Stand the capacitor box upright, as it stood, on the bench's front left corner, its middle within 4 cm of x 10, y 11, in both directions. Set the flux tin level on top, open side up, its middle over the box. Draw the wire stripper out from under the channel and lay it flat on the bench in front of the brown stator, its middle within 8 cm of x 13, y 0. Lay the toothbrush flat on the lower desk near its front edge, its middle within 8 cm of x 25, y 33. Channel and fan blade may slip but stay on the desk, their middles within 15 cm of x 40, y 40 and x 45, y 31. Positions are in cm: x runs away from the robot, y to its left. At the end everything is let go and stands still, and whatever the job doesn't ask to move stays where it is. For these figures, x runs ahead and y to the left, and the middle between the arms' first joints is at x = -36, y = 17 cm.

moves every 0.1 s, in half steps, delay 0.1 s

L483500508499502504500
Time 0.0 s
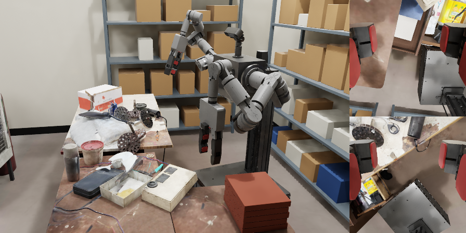C519 R493618829470595488538523590106e552551893 L543677603499600503467496594106e586614576

R495498497 L463498521497504508500
R495498497 L434498536496508515500e488480502
L417498544497510519500e486478504
R496498499 L404498552497510523500
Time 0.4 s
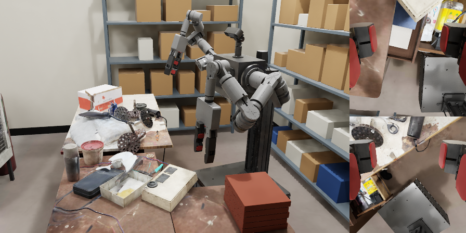C519 R493618829470595488538523590106e552551893 L532677607490600500471497596106e582612578

L400496548495510525500
L398496553493512523500
L398494553493512523500
L395494557495512525500
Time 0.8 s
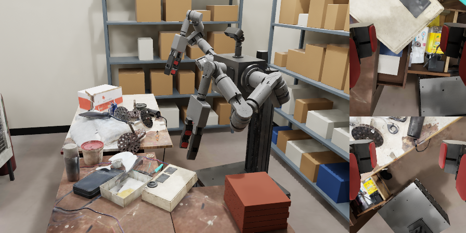C519 R493618829470595488538523590106e552551893 L513676616475597497479498598106e577613583

L399496555495512525500
L396496553495512525500
L398496553495514525500e480536541
L399494555495514525500e482544543
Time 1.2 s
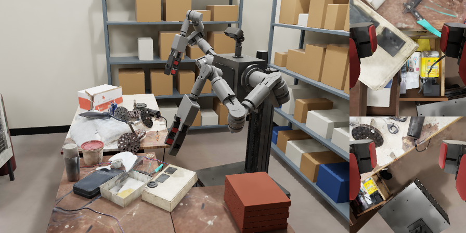C519 R493618829470595488538523590106e552551893 L491676626458591495488500599106e572616589

L399496557497512525500
L410494549497512523500
L420496546497512521500
L439496539498508516500e499544535
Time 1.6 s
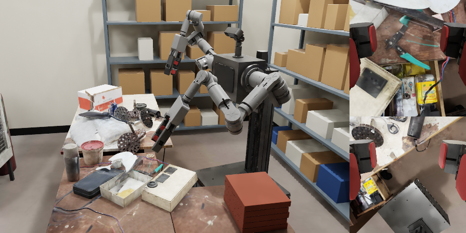C519 R493618829470595488538523590106e552551893 L471675636443582496498503600106e569623596

L454496531500506514500e499548536
L478498517501504508500
L495498509
L499498506
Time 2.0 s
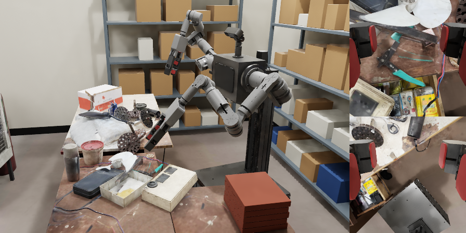C519 R493618829470595488538523590106e552551893 L464676641438578498502504600106e569629601

L499496506
L499496506
L501498504
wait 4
L497510505499498504500
L493518509497496510500
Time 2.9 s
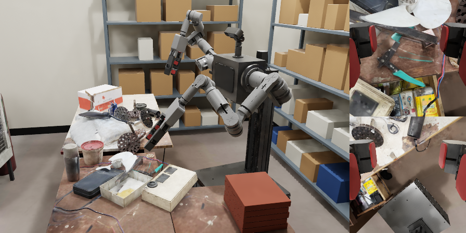C519 R493618829470595488538523590106e552551893 L463675640437577498501504600106e570631601

L490534516497496519500e536582527
L487542520497496525500e556606537
L488552526498496527500
L485554524498496527500
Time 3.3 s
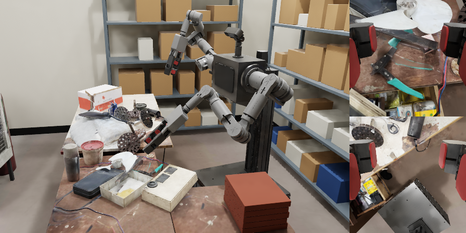C519 R493618829470595488538523590106e552551893 L461683644426567494498506600106e578646606

L479548525498496531500e590594538
L478552531500498530500e602594550
L482560533502498530500
L487570538502500528500
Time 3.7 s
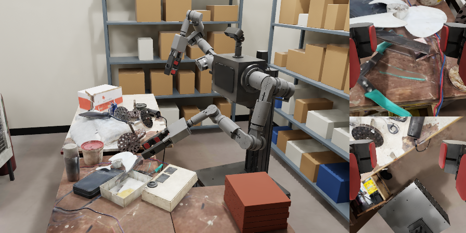C519 R493618829470595488538523590106e552551893 L456694651413549492494505600106e596664613

L488558532498502527500e582548551
L493548525497502521500e573540556
L500542516498500514500
L497530510497502510500
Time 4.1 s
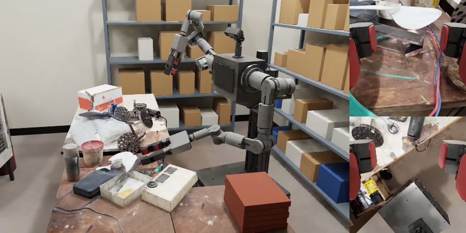C519 R493618829470595488538523590106e552551893 L454705656406533492493505600106e611673622

L478510513499502506500
L461500512e491504550
L456496514e487504554
L461500510
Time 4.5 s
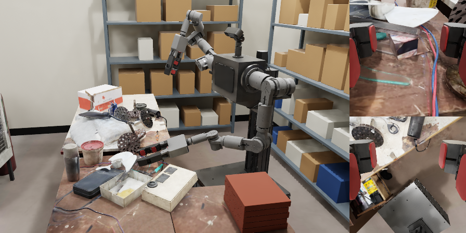C519 R493618829470595488538523590106e552551893 L447707659405529493494505600106e610673628

L465498511
L469496508
L483498506
L496500503
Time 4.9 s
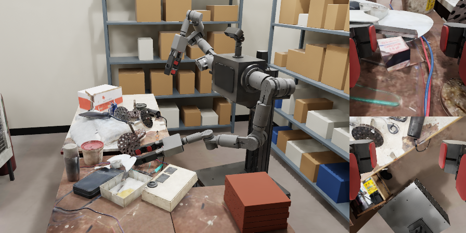C519 R493618829470595488538523590106e552551893 L442707661405529493494505600106e606672632

hold
hold
hold
hold
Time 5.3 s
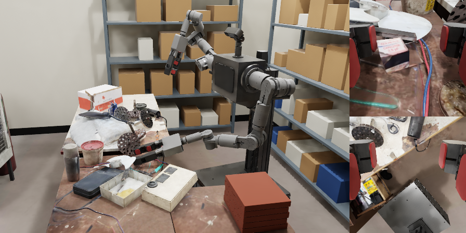C519 R493618829470595488538523590106e552551893 L442707661405529493494505600106e605672632

L507496493500496498494
L514492486500494498494
L518496483500494498488
L518502483500494498488
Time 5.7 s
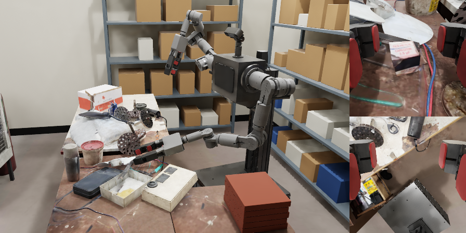C519 R493618829470595488538523590106e552551893 L443706659405530490491505599091e606673633

L514506488500494498488
L511510490500496498488
L507510495500498498488
L504512497500498498488e506502511
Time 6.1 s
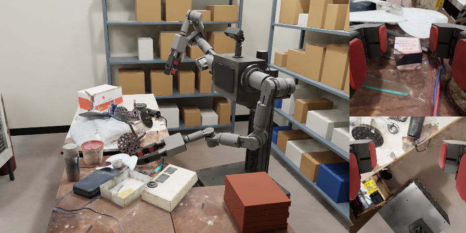C519 R493618829470595488538523590106e552551893 L446708656406532487488505599059e608673635

L502512498500498500488
L500512500500500500488
L500510502500500500488
L500506502500500500488
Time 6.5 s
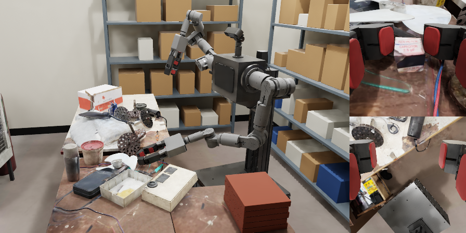C519 R493618829470595488538523590106e552551893 L446709656406532486487505599030e608674636

L500502500500500500489
L500500500500500500493
L500500500500500500496
hold
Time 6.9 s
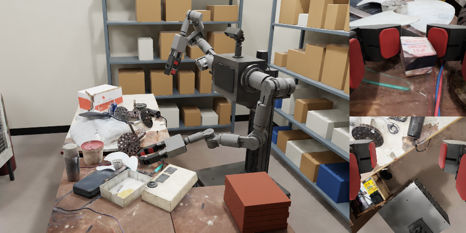C519 R493618829470595488538523590106e552551893 L446710656406532486487505599006e608674636

hold
L500500500500500500504
L506496501
L512490502
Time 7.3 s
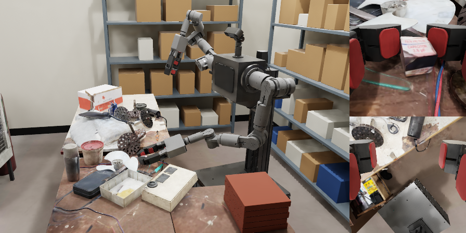C519 R493618829470595488538523590106e552551893 L447710656406532486487505599006e609674636

L519482505
L525478509
L522482513
L514488514
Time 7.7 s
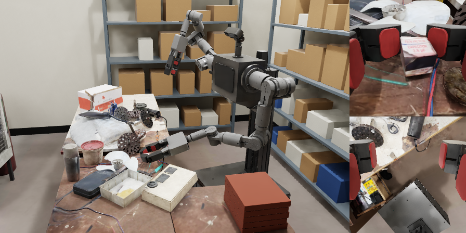C519 R493618829470595488538523590106e552551893 L451706658406532486487505599006e612675637

L507494507
hold
hold
hold
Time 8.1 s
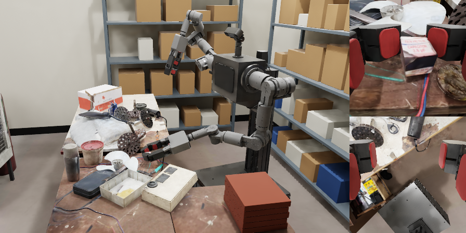C519 R493618829470595488538523590106e552551893 L452705659406532486487506599006e614675637

hold
L511492521500504500500
L522484541500508500500
L536476568502512498500
L545472587502516498500
L550472598502518498500e545508530
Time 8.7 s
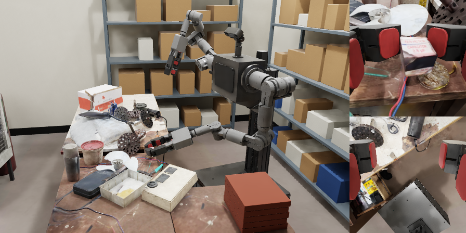C519 R493618829470595488538523590106e552551893 L457701670406532493494505600006e617676639

L552472600502520498500e548506538
L555480603504520497500
L556486607504520497500
L550496600504520497500
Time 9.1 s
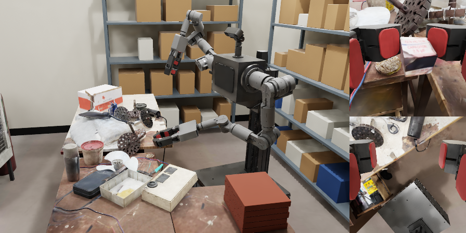C519 R493618829470595488538523590106e552551893 L470695695406534509511503599006e626677645

L545504591502520500500e542500528
L534514568500514500500e547498536
L528518553500510498500
L514518526500506498500
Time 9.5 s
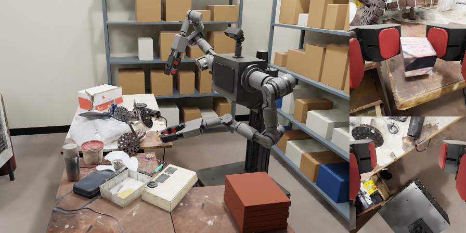C519 R493618829470595488538523590106e552551893 L477697709408535519521502598005e633677648

L503520506e523496521
L500516500e526494529
L503512504
L500504502
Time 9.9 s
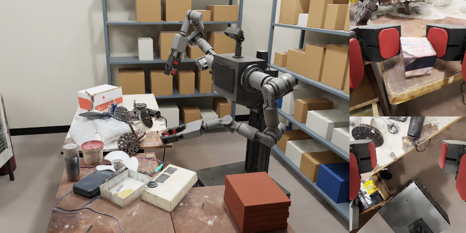C519 R493618829470595488538523590106e552551893 L478700711409535520523503597005e636676651

hold
hold
hold
R488508486507498505500 L500500500500500500540
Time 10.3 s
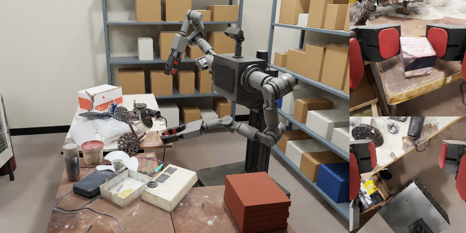C519 R493618829470595488538523590106e552550892 L478700711409535521523503597005e636676652

R474518473513498508500 L500500500500500500540
R453530454520494513500 L500500500500500500540
R438538436525490519500e495418420 L500500500500500500540e512496516
R427546424527486520500e491408394 L502496500500500500540e515496518
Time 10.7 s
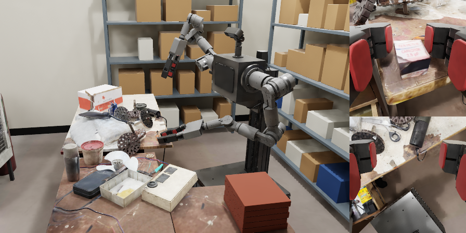C519 R485623821463593498533516593106e549543884 L478700711409535521523503597074e636676652

R416550417529482520500 L504494499500500500523
R415554413525476519500 L506484497500500500508
R415554413521470517500 L508474497
R418554409516464514500 L495478493504504497500
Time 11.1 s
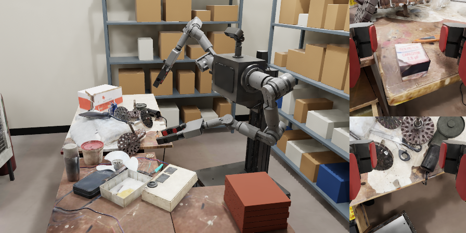C519 R465635802447585508515500599106e541528860 L479697711409535521523502597106e636676651

R420554406514460510500e455492426 L480484489508508497500
R426554403507452507500e458506461 L469484478509514495500
R433554398503446504500 L464478471509516493500
R446554390494442503500 L463480467507516489500e420494418
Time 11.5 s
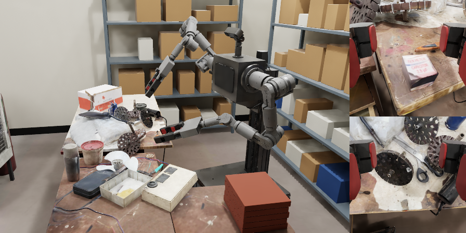C519 R451645784442581496486494599106e531528851 L475694708412537529530496595106e628677642

R456558389488440502500 L462482457502518488500e411482414
R472550391482444504500 L468490448498516484500
R491554396481448507500 L468490434491514481500
R497542420483462508500e459560538 L476496413481512476500
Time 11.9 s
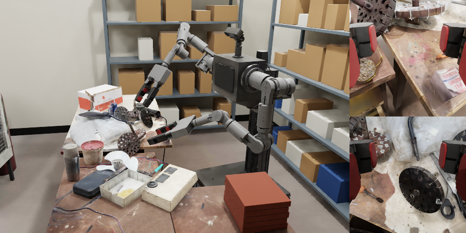C519 R443658758449577461442502581106e518542860 L466692695422549539541493591106e606669620

R505532439485474508500e464560533 L483502397474510475500e394420422
R506526455487480510500 L492510386470508474500e408416436
R509524460489484510500 L497512379468506474500
R507522467489488510500 L504516382472508474500
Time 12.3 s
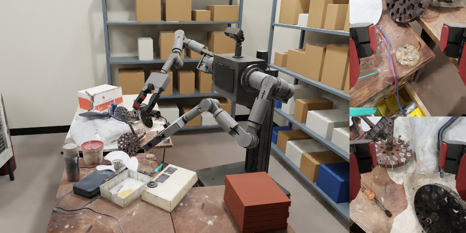C519 R444663748451570448431506572106e510554867 L465694673434568531545503589106e588655606

R508524471489490510500 L504514386478510473500
R506520473489492510500 L505512406488512473500
R507518477491494509500 L501506421495512477500
R508516483493494507500e488526498 L499502450500510484500
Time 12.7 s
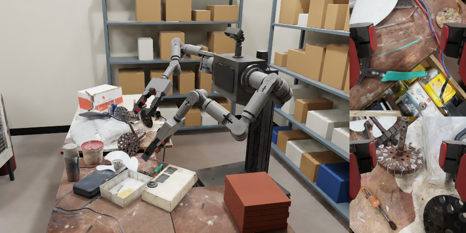C519 R445667741451562439425506566106e505568872 L466698649451584524552506585106e576636597

R504510487495496505500e491514495 L498500472503508490500
R503504492 L497500490501504496500
L495496505
L497500508
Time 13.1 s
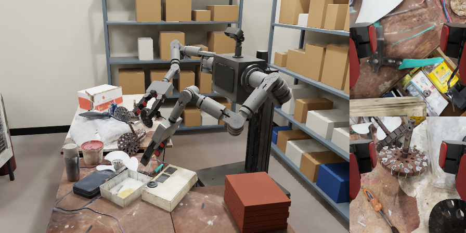C519 R447669739450558436424507565106e503572872 L466699640458588524555503584106e573629595

L497500508
L497498510
L499500508
L499500504
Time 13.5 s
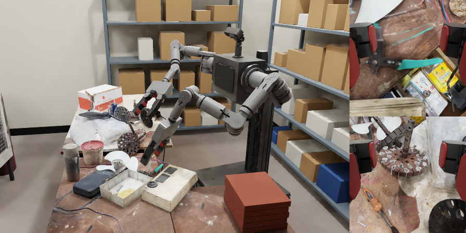C519 R446669739450558436424507565106e503572872 L466699641458587525555503583106e573629595

L499498504
hold
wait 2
R506504499498500502500 L500504500500500500493
R512510498499500504500 L500506502500500500493
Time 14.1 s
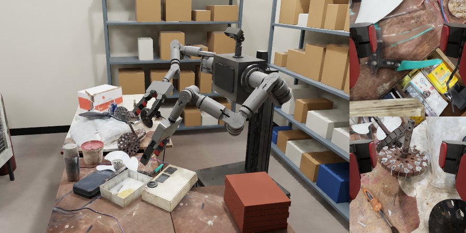C519 R446669739450558436424506565106e503573872 L465699642458587525555502583100e573629595

R525522494495498509500 L500512502500500500485
R535532493491496511500 L498516502500500500485
R545544488488490516500 L498520502500502500485
R552556485486486518500 L498524502500502500485
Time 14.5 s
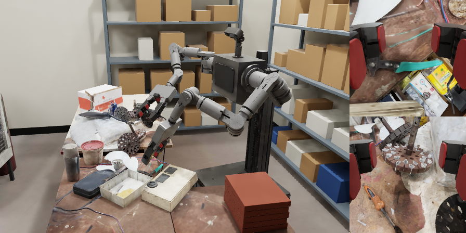C519 R453675737448549430421503561106e499582870 L465701643458587526556503583063e573630596

R556566482484480514500e477580483 L498526502500500500485
R552568481484476514500e480572475 L498526502500500500493
R550562483484470512500 L498528502500500500485
R548552485481464511500 L498530502500500500485
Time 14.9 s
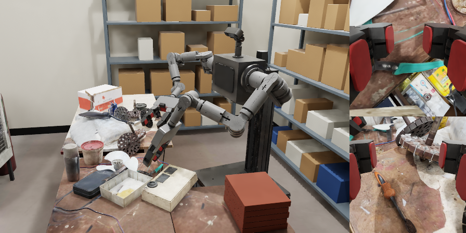C519 R462688734454536419413501550106e496596867 L465706643458587526556503583036e574633596

R547544489485466508500 L498528502500500500490
R536532495487470506500 L498528502500500500485
R530520496490478503500 L500532502500500500496
R518512499494486503500 L502534500500500500489
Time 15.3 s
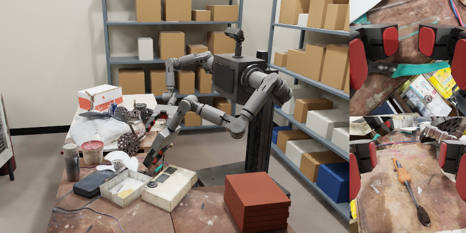C519 R470697733473525407404501528106e493606861 L464713643458587526556503583003e575636597

R510506501496492501500 L506528497500500500496
R504500497 L509518495
L519508491500504500500
L528504484500506500500
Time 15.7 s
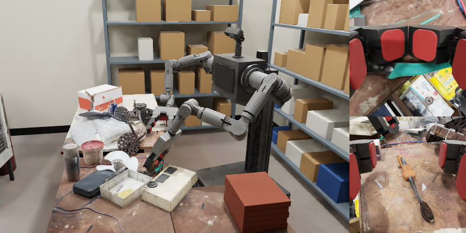C519 R471697733476523406403501525106e493608859 L465717643457587526557503582001e577638597

L530502484500510500500
L528502486500514500500
L521502489500510500500
L513502492500506498500
